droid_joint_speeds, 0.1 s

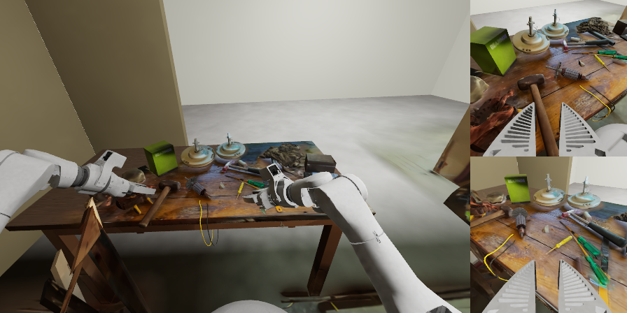R joints -63 -14 -15 -125 4 -73 21, 453 -32 87, 66 45 -60, 56 -83 0, 42. L joints 60 51 -8 -103 -16 62 -53, 470 370 131, 61 -35 -71, -50 -87 0, 47. Base. Camera -119 24 595, 87 0 -49, -3 -100 -4

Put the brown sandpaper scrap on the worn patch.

[0.00, 0.00, 0.00, 0.00, 0.00, 0.00, 0.00, 0.63, 0.00, 0.00, 0.00, 0.00, 0.00, 0.00, 0.00, 0.61, 0.051, 0.009, -0.01]
